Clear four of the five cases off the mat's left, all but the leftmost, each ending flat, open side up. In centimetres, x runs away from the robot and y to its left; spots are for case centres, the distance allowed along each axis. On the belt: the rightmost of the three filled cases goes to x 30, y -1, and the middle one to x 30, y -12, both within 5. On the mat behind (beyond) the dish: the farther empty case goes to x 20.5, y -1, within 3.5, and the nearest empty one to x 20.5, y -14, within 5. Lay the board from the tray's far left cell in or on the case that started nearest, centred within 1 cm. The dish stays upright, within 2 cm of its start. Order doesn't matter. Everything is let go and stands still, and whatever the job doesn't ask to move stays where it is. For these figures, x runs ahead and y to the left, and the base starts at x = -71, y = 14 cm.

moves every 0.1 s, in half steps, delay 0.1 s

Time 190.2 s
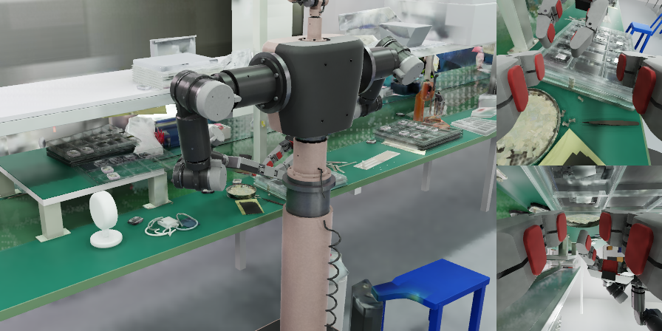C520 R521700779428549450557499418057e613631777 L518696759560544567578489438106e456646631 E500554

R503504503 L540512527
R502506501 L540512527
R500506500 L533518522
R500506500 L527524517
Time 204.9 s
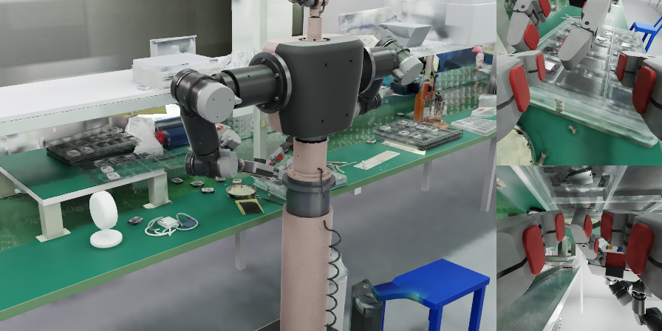C520 R521701780428549450557499418056e612629778 L530702769559543568578491438106e463642641 E500554

L506490502
L507488504
L510486503
L512486505
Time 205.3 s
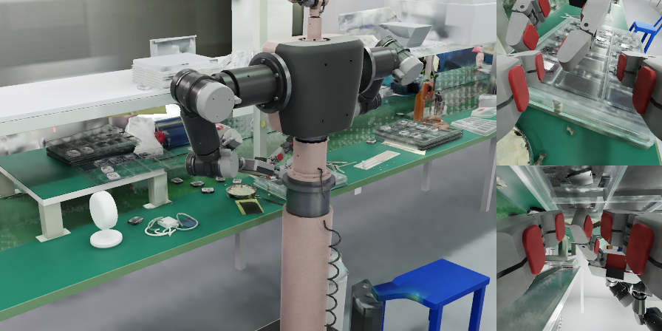C520 R522701780428549450557499418056e613629778 L531701769559544568578490439106e463642641 E500554

L511486506
L509486505
L509488505
L509490505e498494509
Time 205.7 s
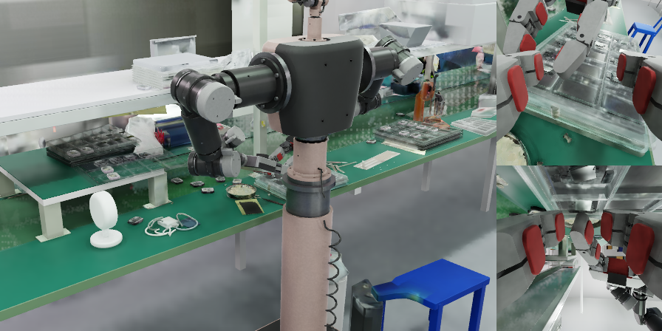C520 R521701780428549450557499418056e612629778 L533698771559544568578490439106e465642642 E500554

L509490505e497494510
L509492505
R500500500500500500493 L507494504
R500498500500500500493 L506496502
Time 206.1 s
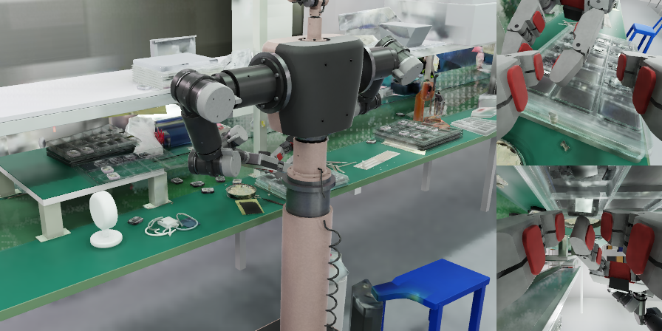C520 R521701780428549450557499418046e612629779 L535696772559543568578490438106e465641643 E500554

R500498500500500500491 L506498502
R500500500500500500494 L506498502
R500500500500500500508 L504498501
L503500503
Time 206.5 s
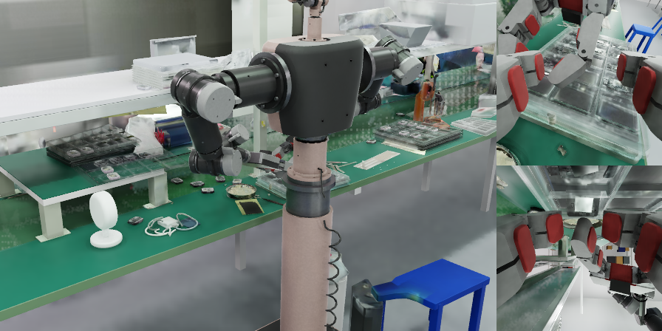C520 R522701780429549450557499418030e612629779 L536695772559543568578490438106e466641643 E500554

R500500500500500500506
hold
hold
hold
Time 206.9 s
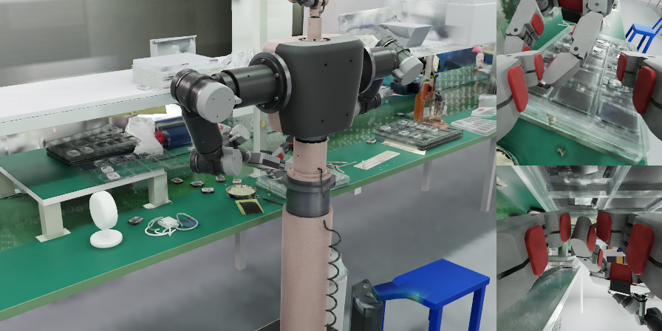C520 R522701780429549450557499418037e612629779 L536696772559543568578490438106e466641643 E500554

hold
hold
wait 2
R500492500500500500506 L480498483
R500486500501500498506 L459498468
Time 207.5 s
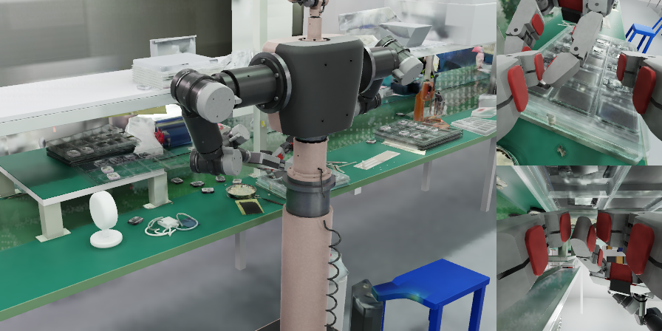C520 R521700780429549450557499418042e612629778 L535694772560543568578490438106e464642641 E500554

R496488499501500498486 L449504461
R493494496498500499486 L449504461
R488502495500500497487 L450498464
R484508494500500497489 L448502462
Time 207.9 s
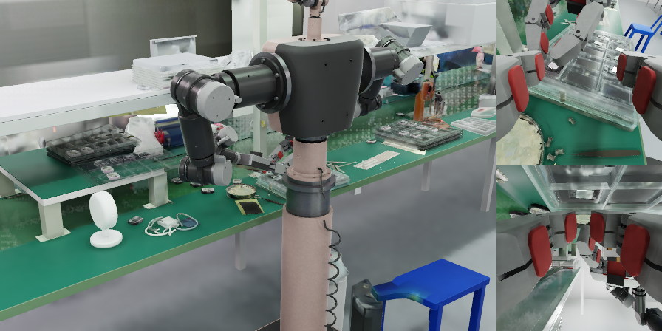C520 R520700780430550450557498418010e612630777 L525694763560543568578490438106e457645634 E500554

R486512491 L454502468
R488516490 L459502471e486508470
R486512486 L479502485e501506483
R484504484 L494500498
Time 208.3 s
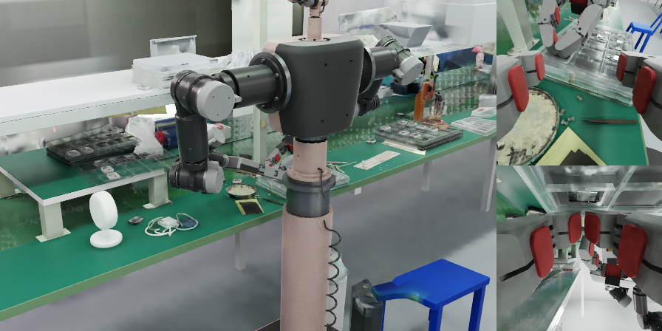C520 R517702778430551450557498418012e610631776 L516695758559543568578490438106e453647628 E500554

R483502483
R482502480
R484500482
R486500483
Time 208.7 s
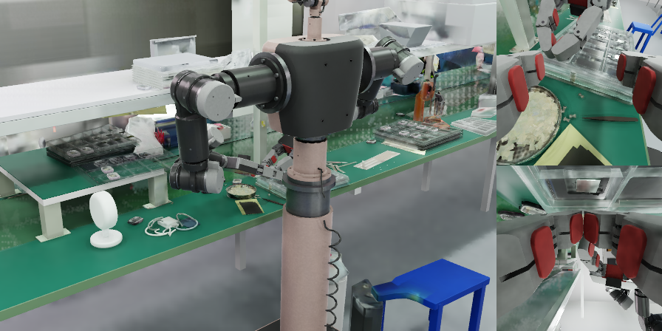C520 R513702775430551450557498418012e609633773 L516695758560543568578490438106e453647628 E500554

R489500485
R492498488
R498500493
hold
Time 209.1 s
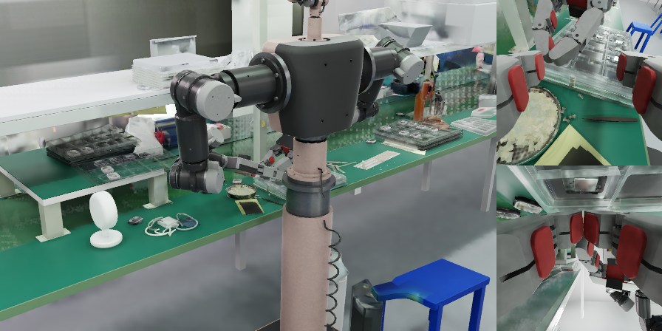C520 R511702773429551451557498418012e609635771 L517695758560543568578490438106e453647628 E500554

R505492504
R509484508
R520482514500500500519
R527480517500500500519
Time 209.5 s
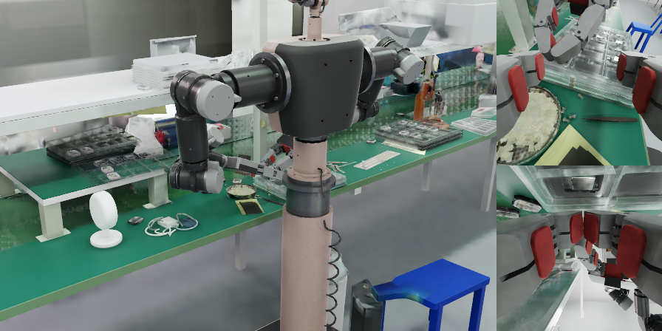C520 R514700773430551450557498418025e610634772 L517695758560543568578490438106e453647628 E500554

R534490525500500500529
R541502531500500500523 Le510502500
R526504522500500500507 Le510502500
R509502508
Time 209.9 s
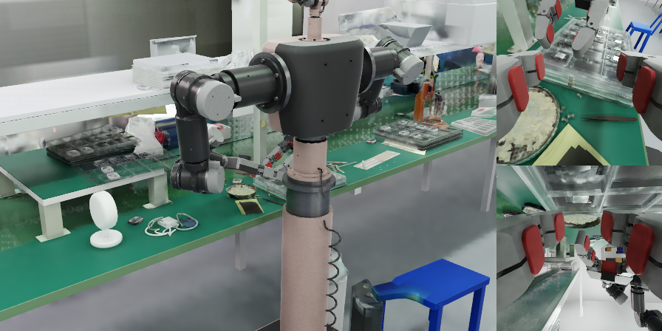C520 R521700778430551450557498418052e613632775 L517695757560543567577490438106e453647628 E500554

hold
R500500500500500500506
hold
hold
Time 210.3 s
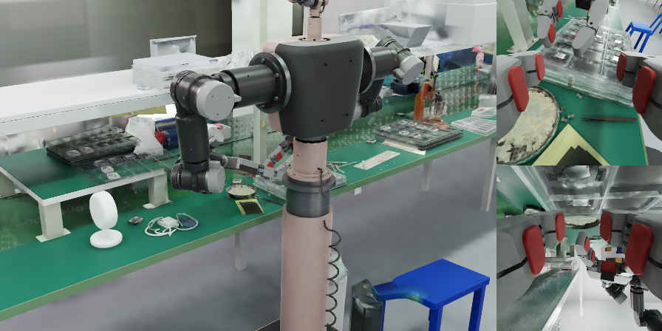C520 R521700778430551450557498418050e613631776 L517695757560543567577489438106e454647628 E500554

hold
hold
hold
hold
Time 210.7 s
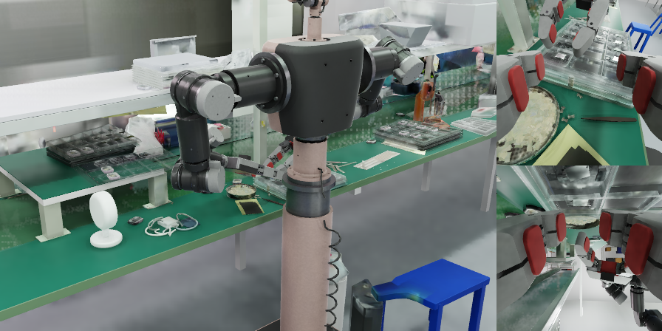C520 R521700778430551450558498418049e613631776 L517695757560543567578489438106e454647628 E500554

R500500500500500500505
hold
hold
hold
